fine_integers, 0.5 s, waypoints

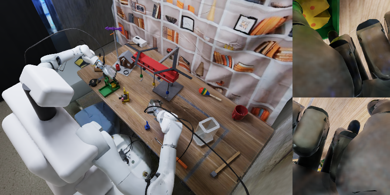R 457 -133 180, 73 11 -67, 6 -99 -10, 22, tips -41 -145 241, -40 -175 241, -18 -139 143, 9 -133 147, 29 -139 138. L 450 354 38, 2 -8 -100, 57 -82 7, 49, tips -17 145 234, -17 203 233, 1 151 133, 23 148 131, 42 154 122. Camera -56 -562 1185, 42 43 -80, 72 -70 0
45747,-13340,18027,-27731,-186,-12116,2176,-4103,-14538,24087,-4003,-17489,24077,-1778,-13856,14320,938,-13334,14742,2911,-13856,13836,45045,35391,3771,29235,9149,-99,4912,-1678,14507,23406,-1699,20286,23321,115,15068,13303,2278,14772,13135,4173,15385,12210

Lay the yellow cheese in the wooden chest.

45750,-13321,18043,-27729,-178,-12118,2385,-4070,-14619,24060,-3976,-17386,24043,-1778,-13856,14320,935,-13342,14730,2911,-13856,13835,44927,35375,2425,29211,9177,-117,2684,-1577,14809,23362,-1682,20220,23315,115,15068,13302,2278,14772,13135,4174,15385,12210
